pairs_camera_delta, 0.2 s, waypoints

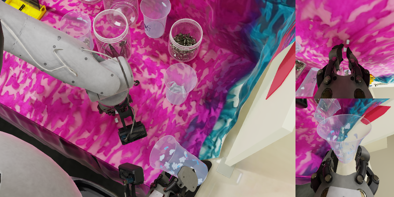R 83 171 821, 57 -73 37, 55 0 -83, 69. L -89 35 958, 0 32 95, -93 36 -12, 8. Camera 946, 0 -32 -95

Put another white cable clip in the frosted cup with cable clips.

R: position x=+0 y=+0 z=+0 grip=-40 | L: position x=+1 y=-9 z=-23 rotation rx=+0.1 ry=+0.2 rz=+0.0 grip=-8
